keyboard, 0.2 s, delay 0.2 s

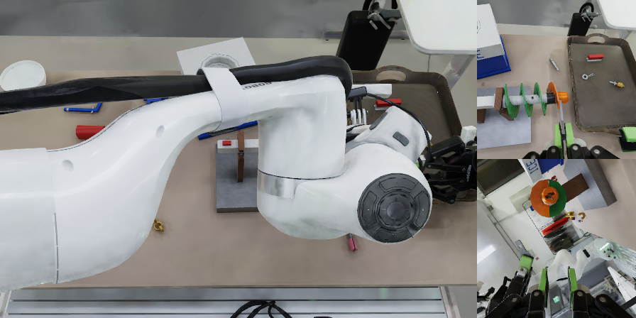R 328 657 363, -98 18 6, 13 86 -50, 26. L 205 601 373, 15 75 65, 98 -21 1, 3. Camera 858, 1 86 51, 100 -2 0

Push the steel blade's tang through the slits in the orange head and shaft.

L> d5 f41 s3 i2 q1 j2 x3
